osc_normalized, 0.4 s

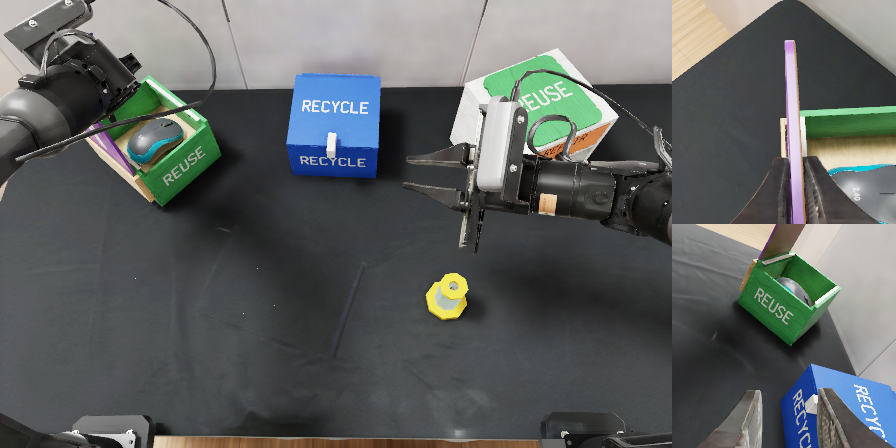R 309 -83 222, 31 91 -28, 87 -15 48, 24. L 436 358 209, 46 54 -70, 75 -66 -2, 4. Camera -1 -5 718, 44 3 -90, 0 -100 -3

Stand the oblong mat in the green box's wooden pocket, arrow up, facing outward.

[0.000, 0.000, 0.000, 0.000, 0.000, 0.000, 0.51, -0.007, 0.009, -0.067, 0.000, 0.000, 0.000, 1.00]
